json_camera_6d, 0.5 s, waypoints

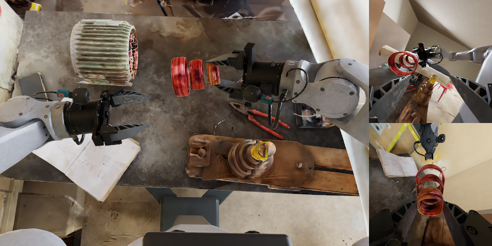R 60 -113 642, -89 -20 41, -13 -75 -65, 43. L -80 -20 599, 99 -11 -2, 7 71 -70, 82. Camera 904, 0 -25 -97
{"right": {"position": [0.060, -0.113, 0.642], "rotation": [-0.441, 0.629, -0.640, -0.131, -0.751, -0.648], "gripper": 0.043}, "left": {"position": [-0.080, -0.020, 0.599], "rotation": [-0.091, -0.693, -0.715, 0.065, 0.713, -0.698], "gripper": 0.082}}

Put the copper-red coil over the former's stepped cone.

{"right": {"position": [0.072, -0.137, 0.631], "rotation": [-0.221, 0.933, -0.283, -0.356, -0.347, -0.867], "gripper": 0.039}, "left": {"position": [-0.080, -0.019, 0.598], "rotation": [-0.092, -0.693, -0.715, 0.067, 0.712, -0.699], "gripper": 0.083}}
